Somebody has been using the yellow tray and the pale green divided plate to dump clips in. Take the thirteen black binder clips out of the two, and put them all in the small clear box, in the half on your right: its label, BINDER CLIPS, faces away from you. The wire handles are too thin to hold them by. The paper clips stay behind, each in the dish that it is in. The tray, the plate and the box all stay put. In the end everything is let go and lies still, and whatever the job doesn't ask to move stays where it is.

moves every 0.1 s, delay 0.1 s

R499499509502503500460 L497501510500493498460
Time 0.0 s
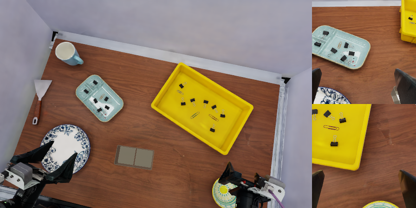C578 R567669232533541585593502463087 L423660246539512591592489462087

R498499519504505499460 L494502519500487495460
R490505537503505500467 L495512531496479494465
R481507551504503500494 L498519538493474493493
R474510562503501501500 L500525539488471494495
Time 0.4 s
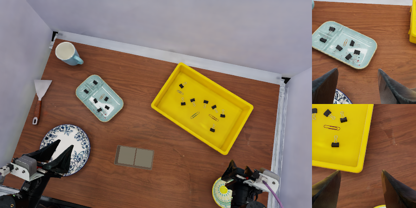C578 R565674237534544583592501462045 L423665251530517594595487472045

R471505568504500501500 L499527538486468495500
R470502571504500501500 L498518536487466495500
R468504571503499501500 L500512535489466495500
R467509570500499501500 L500510531489466496500
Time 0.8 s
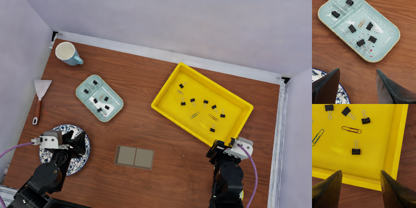C578 R555685255530550581594499466044 L426681261504538592599487501042

R466513569499498501500 L499515529487466497500
R466515568498498501500 L498518526486466498500
R466518565496498501500 L496520524485467499500
R466519563495499501500 L494520523485467500500
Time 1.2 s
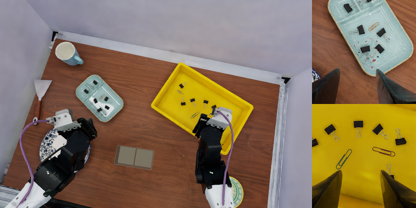C578 R544692276526555580595498470044 L429687272479551583594489531042

R466521561495499501500 L492519522485468501500
R467521558495499501500 L492519521485470502500
R468522555496499500500 L489519520485471503500
R472519550498500500500 L492521518485474502500
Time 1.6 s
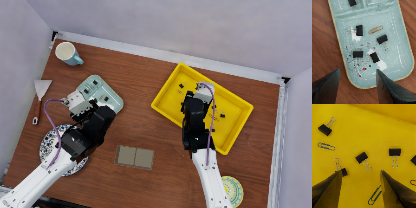C578 R534700297522559578596499473044 L434694282461564566583494555042

R475517544500500500500 L496523517484477500500
R481514532502501500500 L500524518487482499500
R486511524504501500500 L503525520490485497500
R491511512502500501500 L502524518494491498500
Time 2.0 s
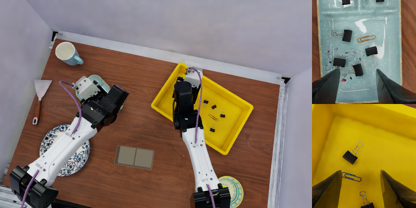C578 R527708311521559578597499475044 L438703293451571551571498570042

R494509507501499501500 L501522517498495498500
R494502506 L494516507499497502500
R494496507503499501500 L491509502500498504500
R494493507504499501500 L491503501500498504500
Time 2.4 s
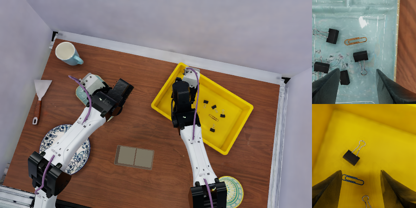C578 R526713312521561577597498475044 L440710297450573546568500573042

R495493507504499501500 L490502501500498504500
R495494507504499501500 L490501500500498504500
R495494506503499501500 L490501500500498504500
R495495505 L490501500500498504500
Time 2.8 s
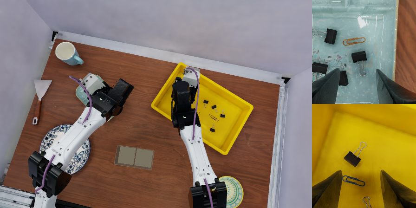C578 R526712312520560577597499476044 L440711297450573546568500573042

R496496504 L490501500500498504500
R496497503 L490501499499498504500
R497498502 L491501499499498503500
R497499501 L493501499
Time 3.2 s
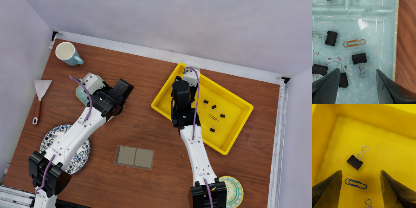C578 R526711313520559578597500476044 L439711298449572547568500574042

R498500500 L495499499
L498498499
L500498499
L501498499
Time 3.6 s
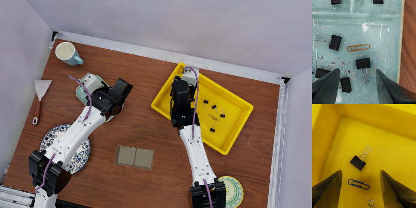C578 R525711314519558579597500476044 L437711298447572546566502575042

L501498500
L502498501
L502498501
L502498501
L502498501
L502498501
L502498501
R500506503 L501503508
R500511507498500500500 L499508514501502499500
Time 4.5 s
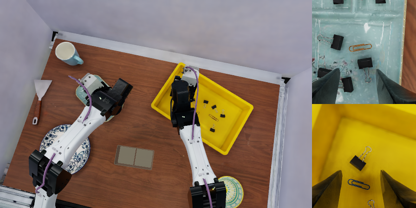C578 R525711314519558579597500476044 L437711297447572545566502575042

R499514513500500500500 L498514515
R498515515 L496520512500501499500
R500514509500500500500 L497520508
R500511505 L499519503
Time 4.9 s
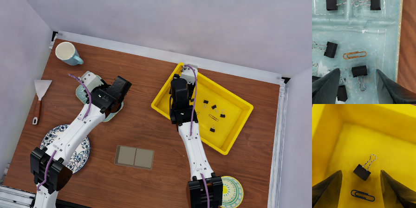C578 R524715318519558579597500476044 L436713301447571546566500575042

R501509500 L500518498498502501500
R501507500500500500500 L501516497498502501500
R501507499 L501512497
R502508498 L501511497
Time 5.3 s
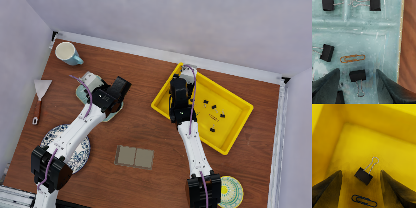C578 R524717318519558579597500476044 L436716301447571546566500575042

R502508498 L501511497498502501500
R502507498 L501509498
R502506498 L501509498
R502506498 L501508497
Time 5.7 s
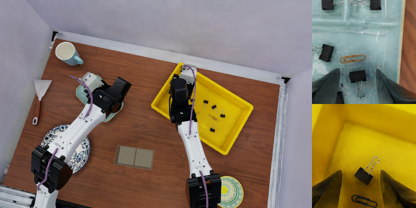C578 R524717318519558579597501477044 L436717301447571546566500575042

R502506498 L501505498
R502503499 L502503499
R501502499 L502502499
R502502499 L502502499
